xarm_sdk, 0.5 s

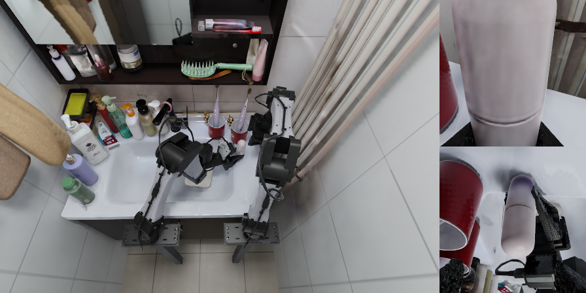R 347 -199 155, 8 40 -91, -100 6 -6, 70. L 342 -165 34, 36 -92 -13, -93 -37 1, 38. Camera -191 -49 917, 54 -3 -84, -2 -100 2
right.set_servo_cartesian([347.2, -199.2, 155.1, -176.1, 24.0, -91.8])
right.set_gripper_position(635)
left.set_servo_cartesian([341.6, -164.7, 33.5, 175.4, -82.5, -63.8])
left.set_gripper_position(347)

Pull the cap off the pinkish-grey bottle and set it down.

right.set_servo_cartesian([340.6, -197.0, 148.8, -179.8, 26.0, -94.7])
right.set_gripper_position(634)
left.set_servo_cartesian([340.4, -166.6, 25.6, 172.9, -82.6, -62.6])
left.set_gripper_position(0)
